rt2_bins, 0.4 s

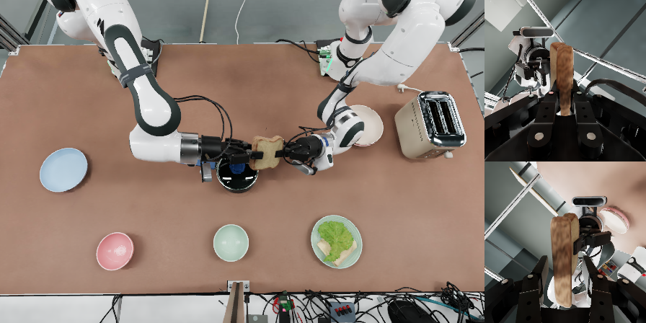R 564 74 346, -2 97 -23, -72 -18 -67, 46. L 558 134 322, 30 -83 47, 65 54 53, 14. Camera 832 25 1035, -32 0 -95, 1 100 0

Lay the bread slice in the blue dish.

0 129 128 128 127 128 128 122 128 128 128 128 128 128 215
